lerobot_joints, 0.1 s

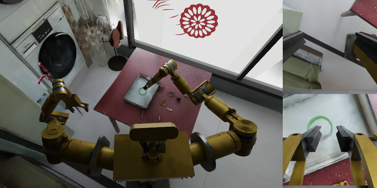R joints -31 91 63 -61 23 94 3, 549 -24 71, 29 24 -93, 62 -78 0, 32. L joints 35 49 -63 -113 -77 135 -69, 346 485 91, -2 -1 -100, 1 -100 1, 91. Camera -160 41 1217, 49 -1 -87, -4 -100 -1
{"right_j1.pos": -30.9, "right_j2.pos": 91.5, "right_j3.pos": 62.7, "right_j4.pos": -61.5, "right_j5.pos": 22.9, "right_j6.pos": 94.2, "right_j7.pos": 3.4, "right_grip.pos": 35, "left_j1.pos": 34.6, "left_j2.pos": 49.5, "left_j3.pos": -63.2, "left_j4.pos": -113.0, "left_j5.pos": -77.1, "left_j6.pos": 135.4, "left_j7.pos": -69.0, "left_grip.pos": 100}

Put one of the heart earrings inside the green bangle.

{"right_j1.pos": -30.7, "right_j2.pos": 90.9, "right_j3.pos": 60.8, "right_j4.pos": -63.1, "right_j5.pos": 25.3, "right_j6.pos": 95.0, "right_j7.pos": -0.2, "right_grip.pos": 37, "left_j1.pos": 34.6, "left_j2.pos": 49.5, "left_j3.pos": -63.2, "left_j4.pos": -113.0, "left_j5.pos": -77.1, "left_j6.pos": 135.4, "left_j7.pos": -69.0, "left_grip.pos": 100}
